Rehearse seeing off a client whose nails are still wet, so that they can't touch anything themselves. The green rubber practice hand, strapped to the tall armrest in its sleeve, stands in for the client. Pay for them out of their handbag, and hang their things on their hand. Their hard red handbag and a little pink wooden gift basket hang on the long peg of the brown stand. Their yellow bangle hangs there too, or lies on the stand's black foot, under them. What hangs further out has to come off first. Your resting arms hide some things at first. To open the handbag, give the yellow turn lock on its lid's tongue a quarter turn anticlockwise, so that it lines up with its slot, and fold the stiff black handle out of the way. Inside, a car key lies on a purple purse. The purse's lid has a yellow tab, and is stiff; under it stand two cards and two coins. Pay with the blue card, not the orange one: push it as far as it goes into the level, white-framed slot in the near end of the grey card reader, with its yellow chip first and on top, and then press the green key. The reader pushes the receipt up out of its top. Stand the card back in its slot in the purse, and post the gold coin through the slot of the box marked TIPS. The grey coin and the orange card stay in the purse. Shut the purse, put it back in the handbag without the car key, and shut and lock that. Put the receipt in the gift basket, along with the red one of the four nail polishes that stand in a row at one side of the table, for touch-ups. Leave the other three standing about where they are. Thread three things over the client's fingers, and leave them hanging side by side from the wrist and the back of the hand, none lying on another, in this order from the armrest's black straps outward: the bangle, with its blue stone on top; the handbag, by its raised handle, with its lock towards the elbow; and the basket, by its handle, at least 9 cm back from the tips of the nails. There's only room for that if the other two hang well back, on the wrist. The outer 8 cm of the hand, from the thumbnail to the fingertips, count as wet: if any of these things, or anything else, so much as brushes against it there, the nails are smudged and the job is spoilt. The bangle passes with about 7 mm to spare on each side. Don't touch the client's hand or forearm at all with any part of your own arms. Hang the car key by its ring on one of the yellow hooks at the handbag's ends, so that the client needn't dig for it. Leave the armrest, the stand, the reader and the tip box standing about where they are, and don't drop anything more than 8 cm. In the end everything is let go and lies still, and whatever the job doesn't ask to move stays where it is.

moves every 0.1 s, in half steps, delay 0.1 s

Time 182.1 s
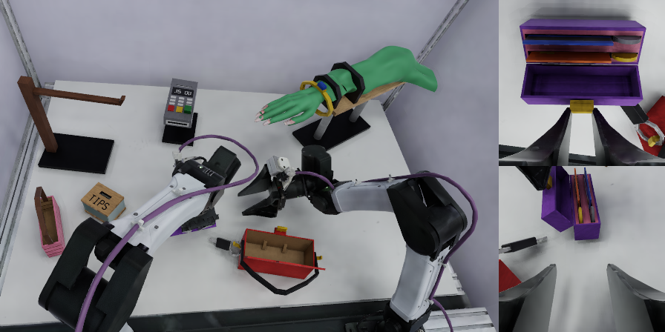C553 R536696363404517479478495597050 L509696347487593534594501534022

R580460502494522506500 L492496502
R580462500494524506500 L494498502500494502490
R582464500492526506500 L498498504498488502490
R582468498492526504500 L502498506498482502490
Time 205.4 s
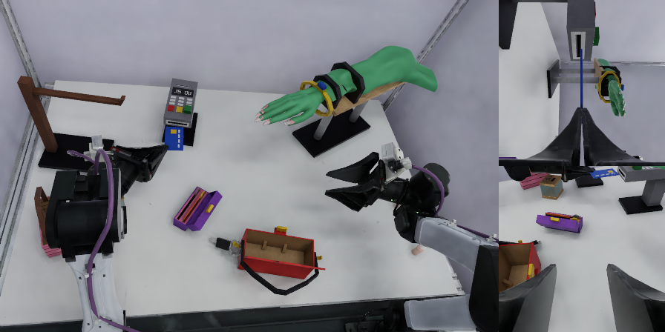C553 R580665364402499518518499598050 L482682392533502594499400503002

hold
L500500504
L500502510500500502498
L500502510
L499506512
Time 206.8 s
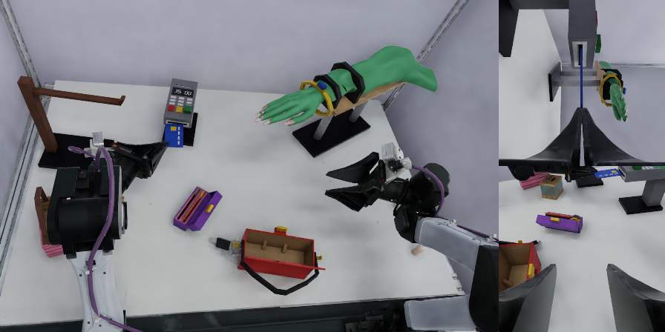C553 R580665364402499518518499598050 L482682395533503594500400503002

L504500508500492500498
L502498508502490500498
L500498508502490500498
L498498506500492500498
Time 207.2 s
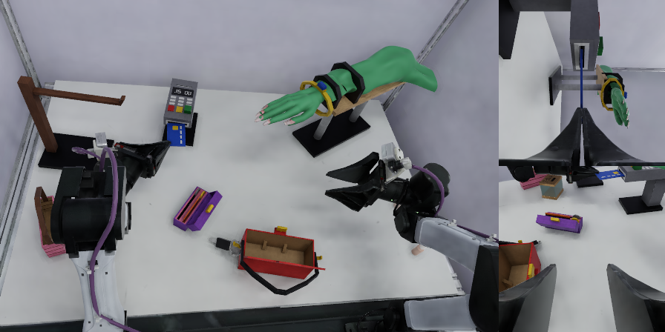C553 R580665364402499518518499598050 L483682396530503595500400503002

L496498502
L496498500
hold
hold
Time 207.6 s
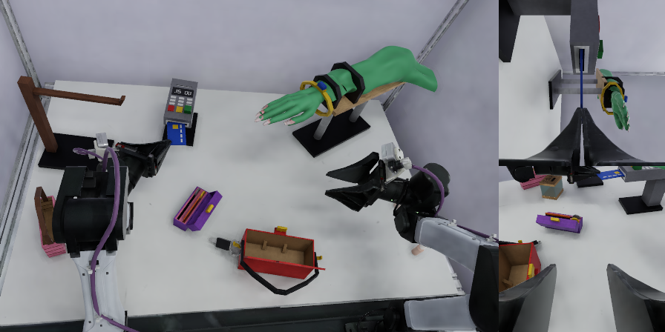C553 R580665364402499518518499598050 L483682397528503596500400503002

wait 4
L504498498
L508500498
L510500500
L512500499500502500498
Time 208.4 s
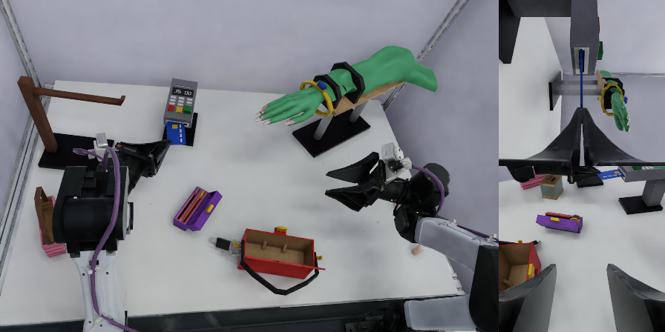C553 R580665364402499518518499598050 L483682397527503596500400503002

L506500502500508502498
L500500506500514502498
L496500508500518502498
L496500510500524500498
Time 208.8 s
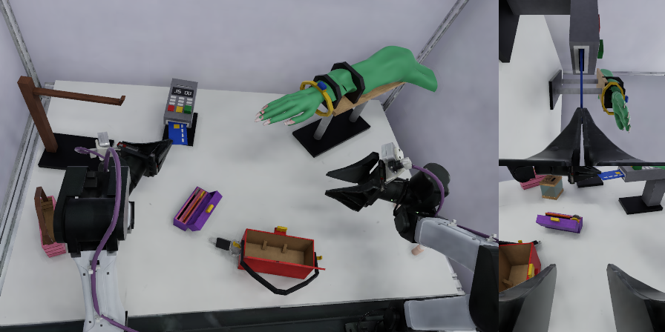C553 R580665364402499518518499598050 L484682398530503595501400503002

L493502510500524500499
L495502512502524500498
L497502512502522500498
L497502512502520500498
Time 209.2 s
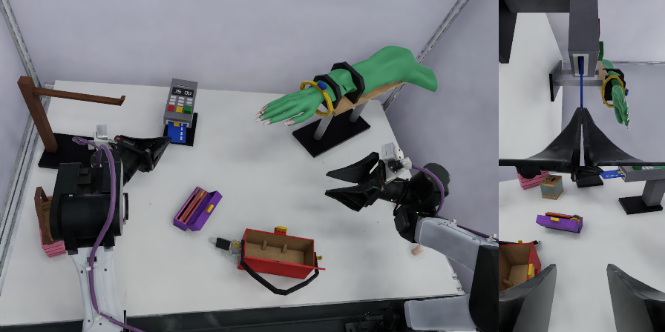C553 R580665364402499518518499598050 L483682400538503592501400503002

L498500506500514500498
L500500502500512498498
L500502498500508498498
L500502498500506498498
